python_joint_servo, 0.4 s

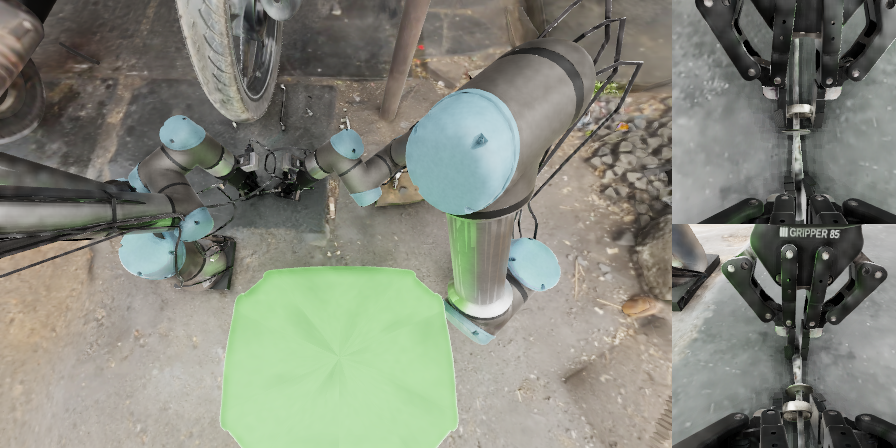R joints 132 -56 122 -186 -55 135, 249 199 34, -8 70 -71, 99 12 1, 26. L joints 40 -103 161 -160 -99 212, 243 268 35, 2 -26 -97, -99 -11 1, 9. Camera -103 1 769, 31 2 -95, 3 -100 -1
right.servo_j([2.303, -0.979, 2.121, -3.239, -0.953, 2.351])
right.gripper.move(0.026)
left.servo_j([0.691, -1.799, 2.807, -2.794, -1.720, 3.707])
left.gripper.move(0.009)

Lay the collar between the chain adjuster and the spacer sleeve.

right.servo_j([2.219, -1.039, 2.229, -3.231, -0.915, 2.263])
right.gripper.move(0.000)
left.gripper.move(0.000)
